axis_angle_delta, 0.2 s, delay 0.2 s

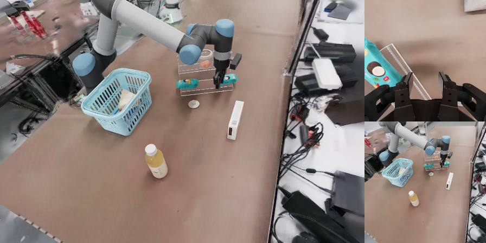R 668 188 95, -4 -2 -100, -8 -100 2, 42. Camera 875 -595 759, -33 56 -76, 91 39 -11

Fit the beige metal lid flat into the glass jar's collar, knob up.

position: -9.0 -9.0 -1.7; rotation: 0.00 -0.07 -1.00 28.1; gripper: 4.2
